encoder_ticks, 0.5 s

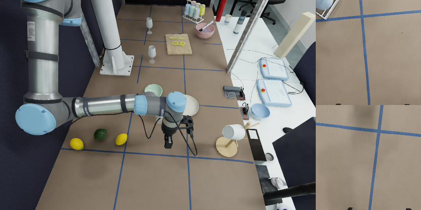R joints 86 -94 102 -99 130 -3, 446 -790 223, -8 -8 -99, 10 -99 7, 75. L joints -86 -82 -106 -82 -136 3, 417 781 236, -7 1 -100, -9 -100 0, 88. Camera 418 -1122 1004, -3 57 -82, 100 6 1
3029,980,3212,916,3528,2010,75,1069,1116,846,1114,506,2080,88

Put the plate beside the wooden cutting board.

2933,1094,3027,1172,3683,2244,27,1069,1116,846,1114,506,2080,88
